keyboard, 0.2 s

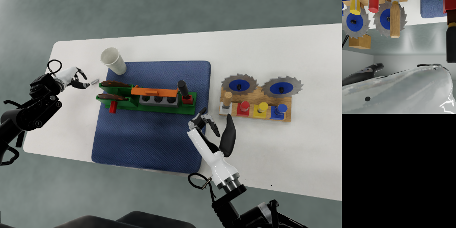R 15 503 131, 30 44 85, -94 1 33, 54, tips -36 109 225, -28 177 203, -40 120 159, -60 125 150, -80 130 142. L -517 710 355, 38 90 19, -44 0 90, 26, tips 36 124 223, 32 167 208, 41 123 159, 61 128 151, 82 135 145. Camera 745, -20 95 25, 98 20 0

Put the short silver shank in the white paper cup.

R> z5 L> f3 w1 z5
